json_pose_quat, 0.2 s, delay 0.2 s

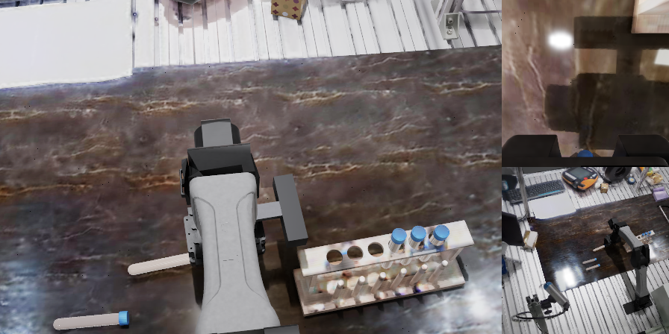R 461 56 29, 4 2 -100, -99 -9 -5, 15. Camera 149 6 805, 50 -5 -86, -9 -100 0
{"arm": {"position": [0.461, 0.056, 0.029], "rotation": [0.022, -0.739, 0.673, -0.010], "gripper": 0.015}}

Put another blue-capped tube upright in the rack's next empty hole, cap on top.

{"arm": {"position": [0.452, 0.011, 0.101], "rotation": [0.052, -0.788, 0.591, -0.165], "gripper": 0.000}}
